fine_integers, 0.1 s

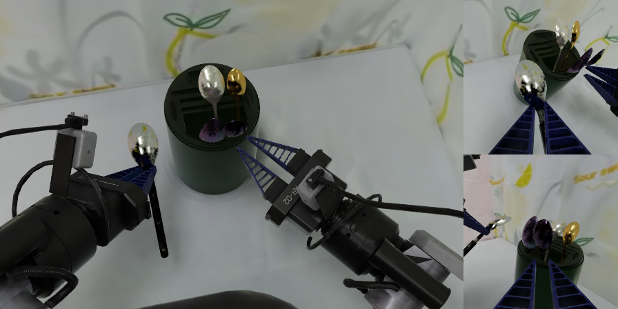R 384 -136 213, 77 64 6, 63 -77 12, 20. L 372 10 224, 60 -57 -57, -47 -82 33, 15. Camera 134 -59 878, 34 -7 -94, -19 -98 1
38351,-13593,21280,-17576,-7568,-19440,2023,37151,998,22425,23654,-4134,10529,1450

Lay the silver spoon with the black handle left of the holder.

38573,-13248,21334,-17698,-7257,-19760,1925,35560,1213,20115,23946,-3821,9578,0
